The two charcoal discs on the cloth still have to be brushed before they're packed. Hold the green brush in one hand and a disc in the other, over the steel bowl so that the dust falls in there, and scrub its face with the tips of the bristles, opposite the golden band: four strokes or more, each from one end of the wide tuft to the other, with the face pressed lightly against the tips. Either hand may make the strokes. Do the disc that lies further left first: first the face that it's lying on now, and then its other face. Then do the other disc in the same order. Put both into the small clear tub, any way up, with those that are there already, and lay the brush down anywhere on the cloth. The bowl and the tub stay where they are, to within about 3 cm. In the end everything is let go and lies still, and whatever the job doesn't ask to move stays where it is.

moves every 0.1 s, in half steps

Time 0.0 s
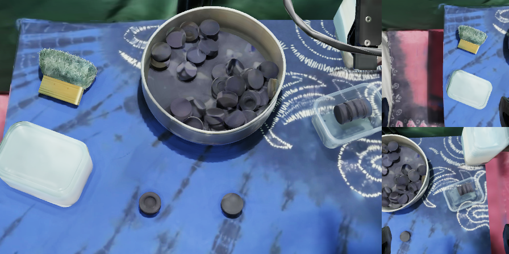C566 R565600320498587548600501503098 L443599313497588547600501506098

R492508497500498498460 L502512506500502500500
R481516491500498496460 L507522509498504500500
R458536479503494492481 L518554523496512500500
R437544469509492487500 L527576536496518500500
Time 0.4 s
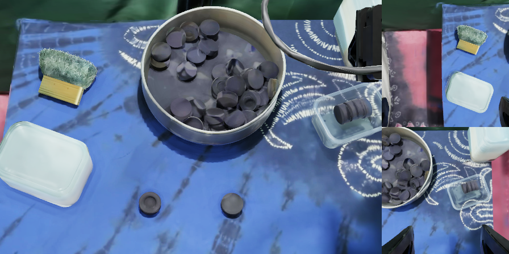C566 R562605320498589546600500506059 L443603315498588547600500504098

R414562453515492485500 L538610545492524501500
R404576448521494482500 L544628553490530503500
R401588444525496486500 L548644554488534503500
R405592445529502490500 L549652556486534503500
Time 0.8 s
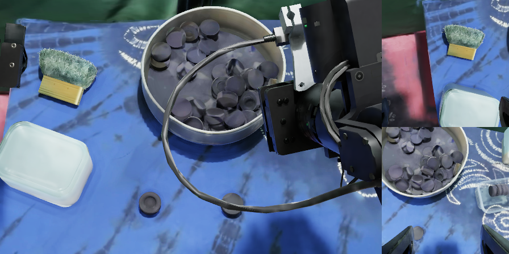C566 R539621309495584555597490524059 L450627327503590543599501489098

R410590449536506497500 L548652554486534501500
R410588453539508505500 L550648554486536501500
R412588457543508515500 L548634544488532501500
R410586459544506525500 L545620537490530501500
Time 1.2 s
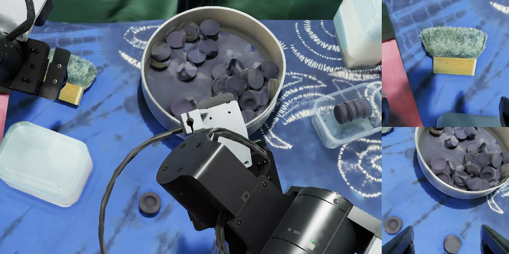C566 R518639299486572568594487533059 L457652337508593537597502474098

R417602461543506531500 L534590523492524499500
R421618464539504533500 L525572514494518498500
R448624472528506524500 L516540505498512498500
R472616480521506514500 L514520499500510498500
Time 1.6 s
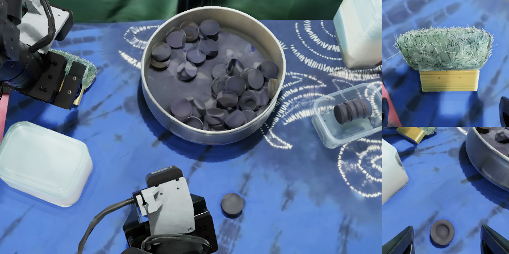C566 R502658292470556577593499537059 L459662339510594533595502468098

R493566493515506509500 L512506499500508498500
R506532498510506501500 L512504501500506498500
R508502503508506501500 L512504501500506496500
R502494504506506504500 L512502501500506496500
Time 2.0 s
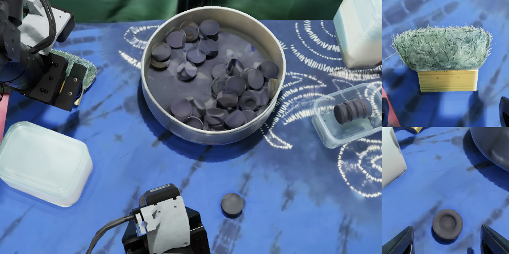C566 R501667291469552580593499536059 L459663339510594533594501467098

R502492502504504504500 L510502501
R502492502504504504500 L508502501
R500492502504504504500 L504500502
R500492502504504504500
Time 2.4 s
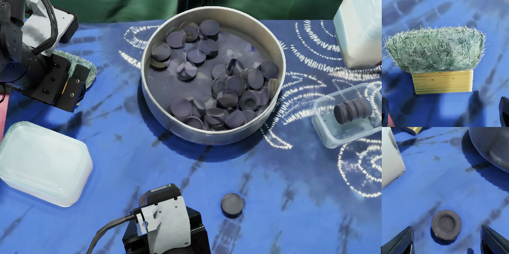C566 R501667291470551581594500535059 L460663339512594532594500465098

R500494502
R500496500
hold
hold
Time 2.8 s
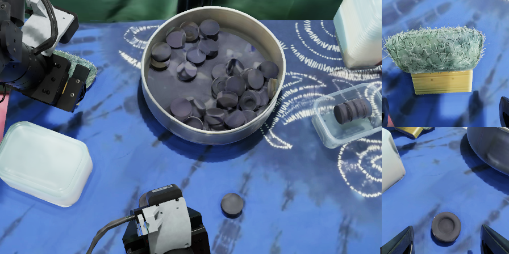C566 R501666292470550582594500534059 L461663339512594532594500465098

hold
hold
R498506504 L498506504
R496510506 L500512504502498502500
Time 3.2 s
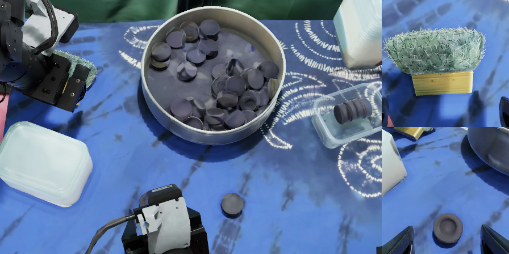C566 R500666292470549582594502534059 L461663340512594533594500465098

R495528516 L501530508500496500500
R496540524500498494500 L502546506498494500500
R498548526499496488500 L502562500494492500500
R500548522497494486500 L502566496492490501500
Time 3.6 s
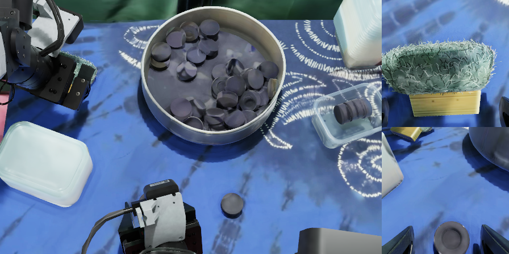C566 R498670295470546583595505532059 L461668343513593535594501465098

R499536512497492488500 L500550494494490500500
R500524506495492488500 L495536492494490502500
R500514502495494490500 L493520491496490502500
R498508500496494494500 L493512491496492502500
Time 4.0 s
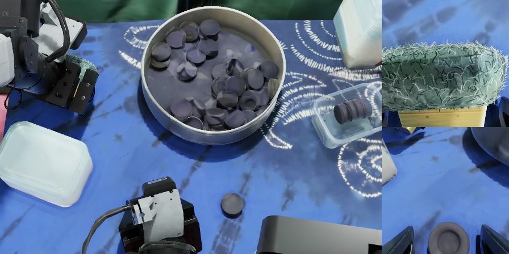C566 R499673297470548583594502533059 L462674344513593535594500466098

R498508500498496496500 L493510489496494502500
R498506500498496496500 L493510489496494502500
R498506500498496496500 L493510489496494504500
R498504500 L493510489496494504500
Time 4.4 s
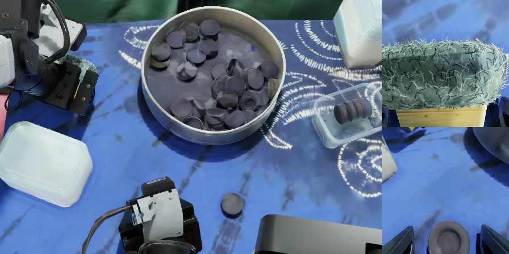C566 R498674297470549582594501534059 L462674343513593534595499467098

L495506492496494502500
L496504496
R500500500500500500460 L498502498498498502460
R500500502500500500460 L498502498498500502460
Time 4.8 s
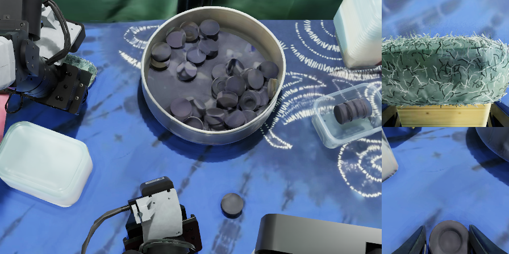C566 R498674297469549581594500535034 L461675343511593534595500469072

R500500502500500500463 L500502498500500500460
R500500500500500500471 L500502498500500500460
R500500500500500500471 L500502498500500500460
R500500500500500500471 L500502498500500500460
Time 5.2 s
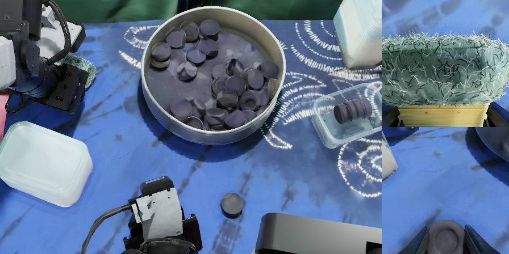C566 R498674297470550581594500535031 L461675343511593534595500469068

R507484507495504508490 L512482499498510502490
R513468515489508517490 L522464498496520502490
R529420534479516542490 L552412504494548506490
R536380549471522567490 L575364514499572508490
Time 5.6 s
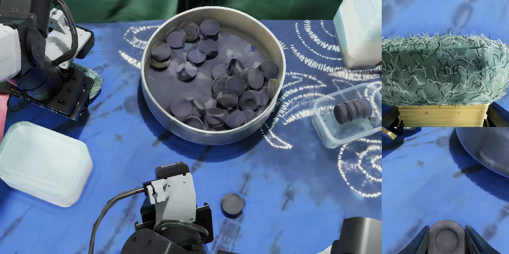C566 R503671300473553580595504530031 L464673338511597523593498463068

R546360569468526597490 L607334540510604505490
R544360577467524615490 L628328550514624499490
R538384579474514620490 L644364541512632495490
R528404578482502622490 L651404532507632493490
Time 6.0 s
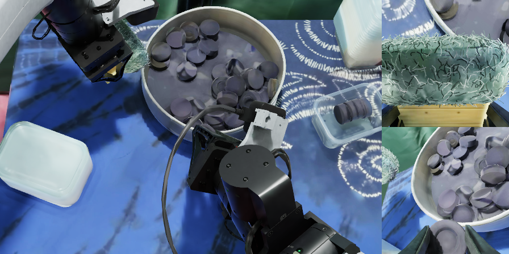C566 R519651315468547582584554502031 L482649341517598511560499420068

R526424574493490615490 L642442523505612490490
R529444566496482605490 L634458523509590487490
R521476557495474587490 L594470519509558487490
R513488557494470577490 L557474513507536487490
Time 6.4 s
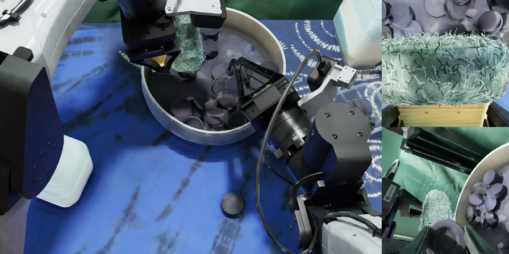C566 R531637335454513588539592507031 L503644344521598500513497401068

R485494561495472559490 L525476508505518490490
R466490571496476544490 L515476509505510490490
R451480564500482530490 L511478507505508490490
R446482552502488520490 L511478507505506490490
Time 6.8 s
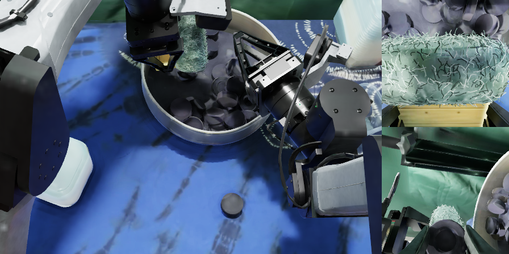C566 R530638345446504584520598508031 L504644344521598499509497400068

R456484532501492512490 L511478507503506490490
R472484522503496508490 L510480503503504490490
R487480515504500506490 L508482505503504492490
R491482513 L504490502
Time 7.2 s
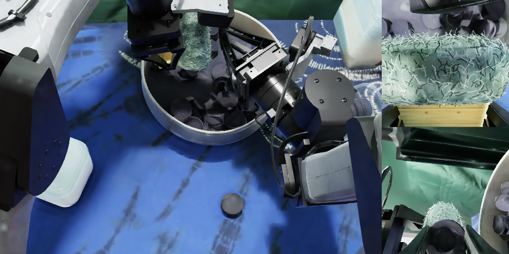C566 R525639348442503582515599507031 L506642344524597500507498400068

R493480511 L502490502
R493482511 L502496502
R493482511
R493482511
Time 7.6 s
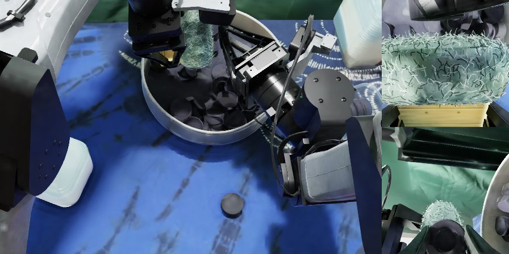C566 R524638348442502582515599508031 L506642344525597500506499400068

R495486508
R496492506
R498496502
hold
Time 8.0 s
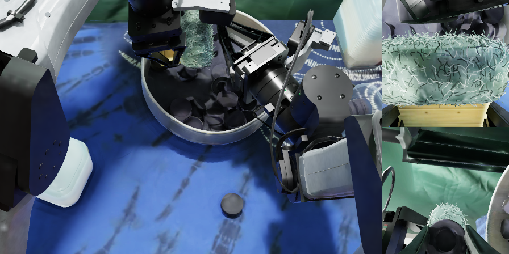C566 R524636349442501582514599509031 L506641344525597500506499400068

hold
hold
R490498503
R480498504
R469500533
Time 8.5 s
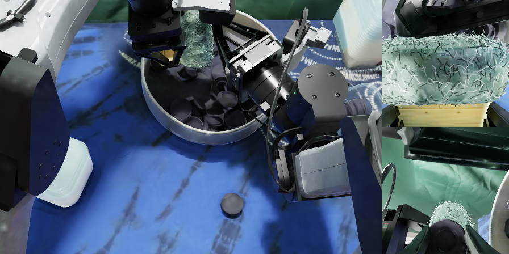C566 R521636350442500581514599510031 L506642344525597500506499400068

R467506559502500500490
R476510570504500500490
R483510564
R491506519 L506498498
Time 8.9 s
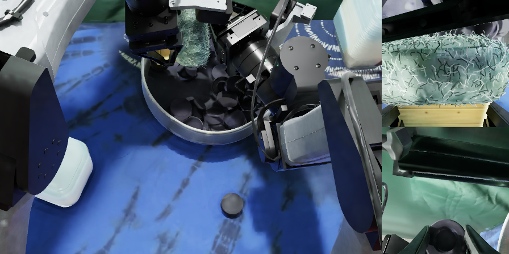C566 R518636361443497582513598512031 L505642345524597501507499400068

R495504482 L506498498
R499508432494498498490
R500508396490498499490
R502498373492498499490
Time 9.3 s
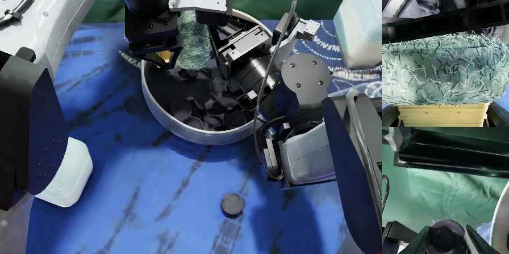C566 R520637352445500584514599509031 L505642344524597499507497400068

R502492369496494498490 L502498506
R501500392496494498490 L502500506
R501506416496494498490 L502500504
R495512464496494498490
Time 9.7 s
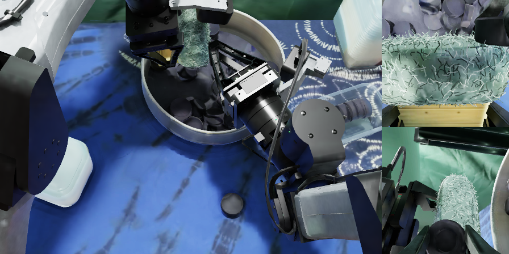C566 R521634338445499583514599510031 L506641344525597500507498400068

R492514499496494498490
R488516547496494498490
R483514584498494498490
R482508602502494500490 L504500498
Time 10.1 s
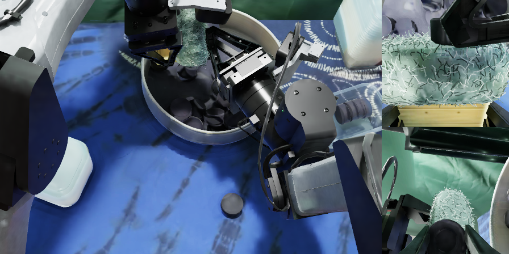C566 R520636345445500584514599509031 L505641345524597501507499400068

R484504604506492500490 L504500496
R488506579504490500490 L506500496
R491504557504490498490 L506500496
R493506509500492498490 L504500496
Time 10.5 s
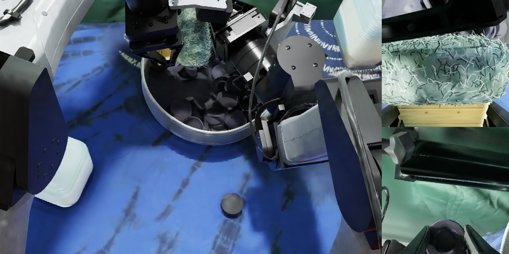C566 R519636362445496584513598513031 L505641345525597500507498400068

R494508474496492498490
R498512428492494497490
R501510390490494497490
R500502370492492499490
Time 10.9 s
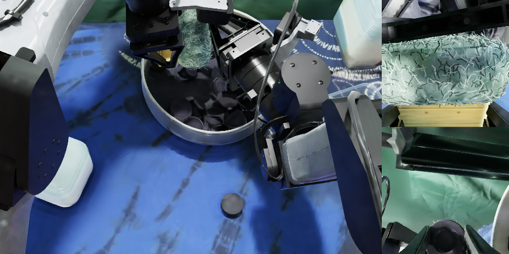C566 R520637355446500584514599509031 L506641344525597499507497400068

R497498368496492498490
R497500390496492498490
R497502414498492498490
R493506462498492498490
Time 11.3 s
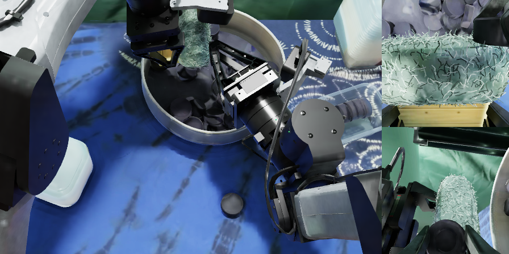C566 R521634338446500584514599509031 L506641344525597500506498400068

R490514499496492498490
R485514543496492498490
R480514580498492498490
R482506600504492500490
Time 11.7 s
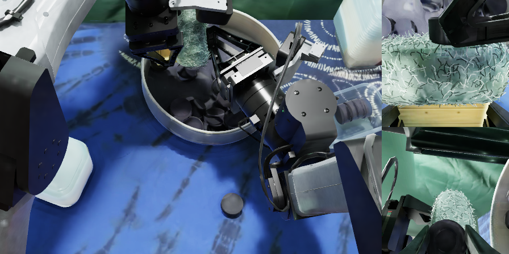C566 R520636345446500584514599509031 L505641345524597501506499400068

R482506604506492500490
R486506579506490500490 L504500498
R488502555504490498490 L504500498
R491504507500490498490
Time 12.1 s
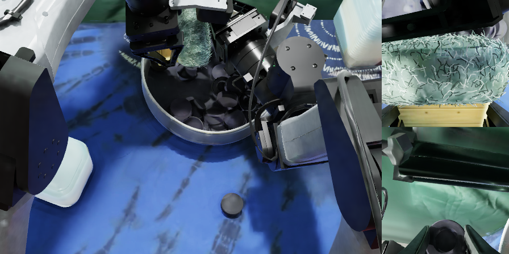C566 R519636362446497584513598512031 L506641344525597500507498400068

R494504474498492498490
R498508430494492496490
R499508392490492497490
R499502368492492499490
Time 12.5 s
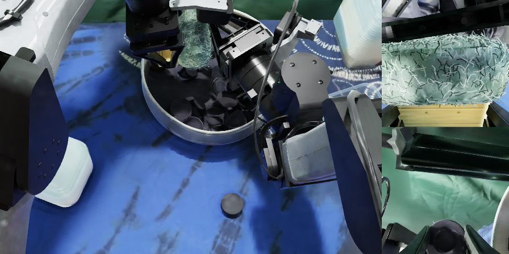C566 R520637355446499584514599510031 L506641344525597499507497400068

R497498366496492498490
R497502390496492498490
R497500414498492498490
R514506445495494492490
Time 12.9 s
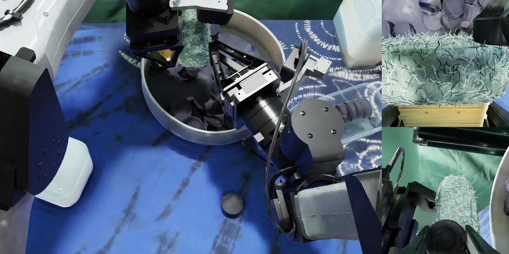C566 R521635338445501584514599508031 L506641344525597500506498400068

R531514459491498487490
R551520460485504469490
R566524453482508455490
R565520441481506435490
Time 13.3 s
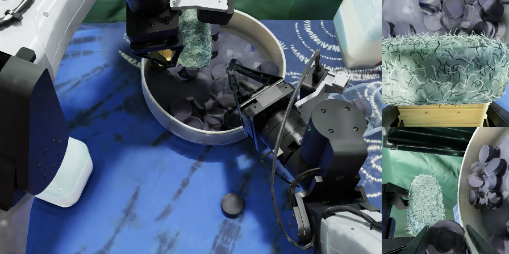C566 R529642331451526583529595487031 L506641344525597500506498400068

R561522437478502420490
R562510447479490407490
R571502460480484401490
R577512460472470400490
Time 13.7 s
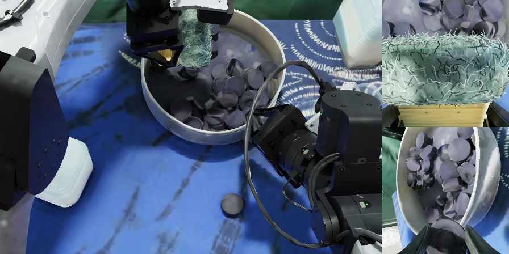C566 R538649318466566567566568467031 L506641344525597500506498400068

R579524456462460401490
R581526455454446407490
R580536451447438412490
R582538447440426423490
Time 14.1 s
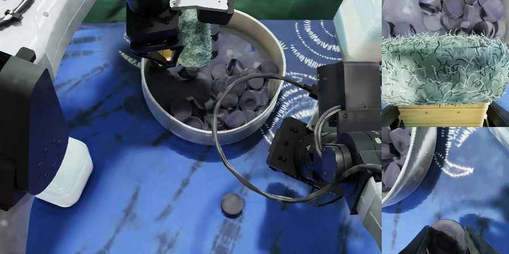C566 R547655309486592537592526470031 L506641344525597500506498400068

R582538445432418431490
R582536445425410446490
R580536441416404457490
R574534444419408470490
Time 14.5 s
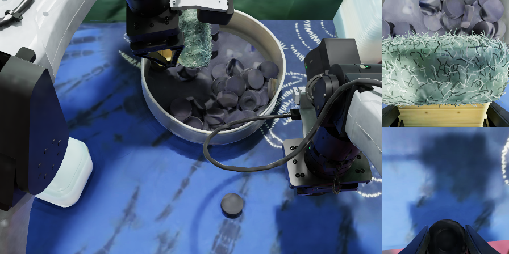C566 R558662299509599492599492508031 L506641344525597500506498400068

R568532446422412482490
R557534457437430491490
R544536468452446498490
R528532480470466500490
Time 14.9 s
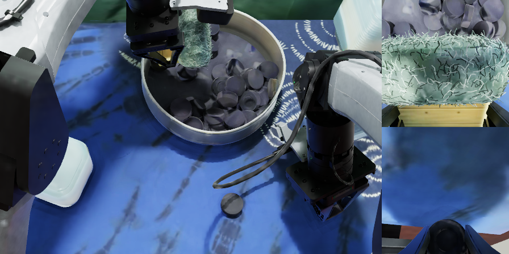C566 R566669292524589462588495546031 L506641344525597500506498400068

R519530486484480501490
R511520485490490501490
R508512477490496501490
R508506473488498501490
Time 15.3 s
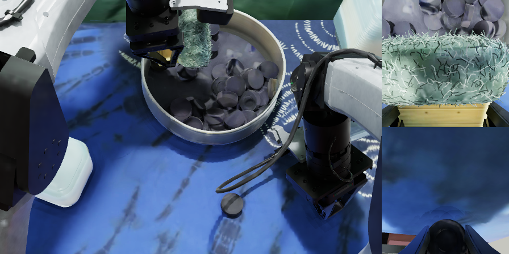C566 R568672293527589462584497553031 L506641344525597500506498400068

R506506473490498501490
R506506473490500501490
R506506473490500501490
R504504478492500501490
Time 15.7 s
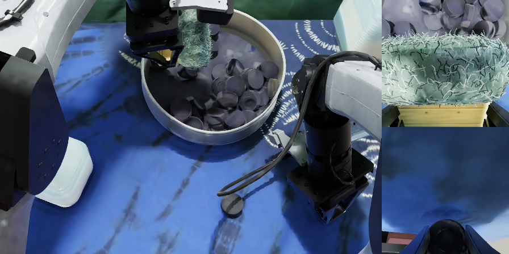C566 R568672292527588460584498554031 L506641344525597500506498400068

R503502486494500500490
R501500492
R500500494
R500500496
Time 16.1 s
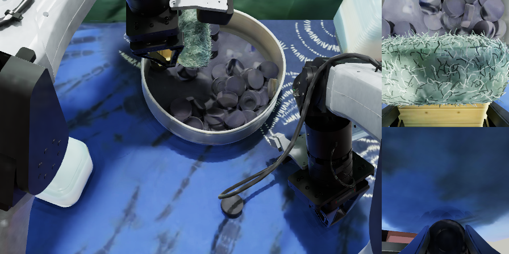C566 R568673291527587459584499554031 L506641344525597500506498400068

hold
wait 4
R500502500
R500506500
R500508500
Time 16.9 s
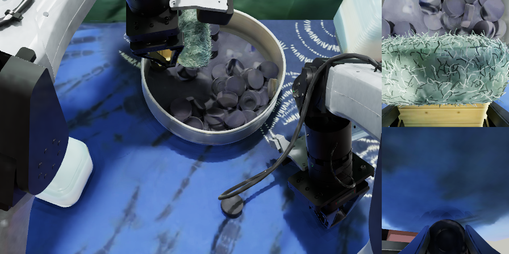C566 R568673290527587458584499554031 L506641344525597500506498400068

R500510500
R498508502502500500539
R498506504502500500539
R498504506502500500530
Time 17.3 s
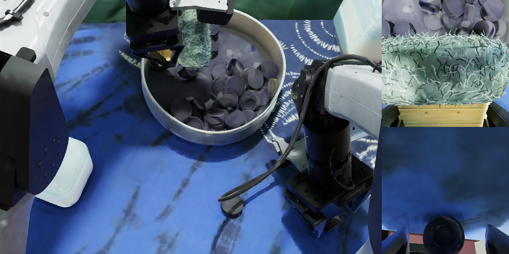C566 R568673289527586457584500554068 L506641344525597500506498400068

R500504506
R500504506
R498502506
R498502506
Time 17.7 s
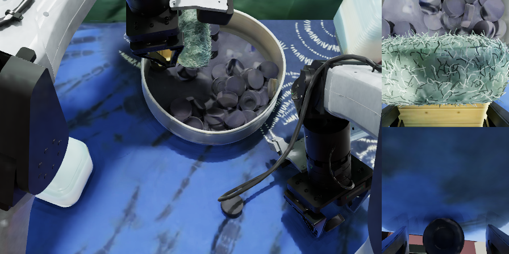C566 R568674290527586457584500554068 L506641344525597500506498400068

R500502504510500505500
R500500504517500509500
R500496498534500523500
R496490502553498536500
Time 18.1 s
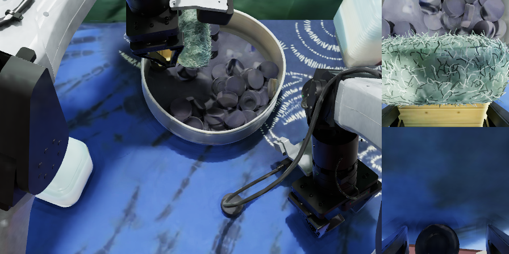C566 R570675290523592468585497552068 L506641344525597500506498400068

R492486501572496550500
R486488499583490560500
R482488497592484567500
R474488502596476569500
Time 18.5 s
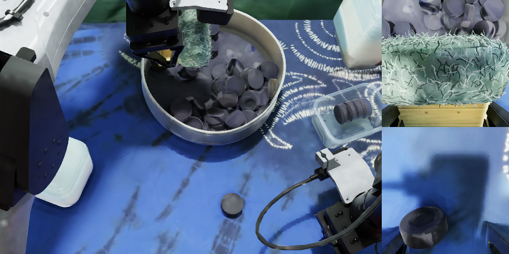C566 R574674287499599511591497542068 L506641344525597500506498400068

R467488511597468562500
R462482523599464556500
R464474531590466541500
R469472533579470530500
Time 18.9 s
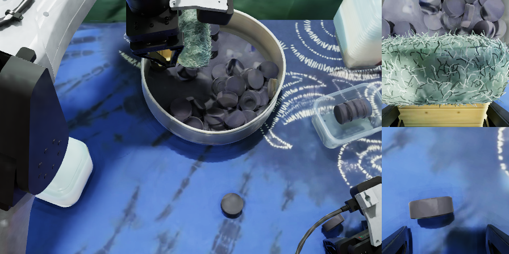C566 R572675285471583547589506545068 L506641344525597500506498400068

R472476528555476514500
R482478524538484503500
R490478521524490500500
R491482515516496501500
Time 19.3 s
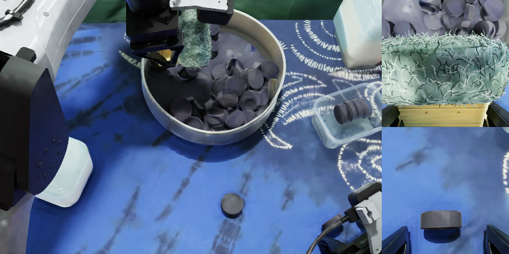C566 R570674287464574556585501553068 L506641344525597500506498400068

R493486513512498503500
R495486510512500503500
R495490508508500503500
R496492506
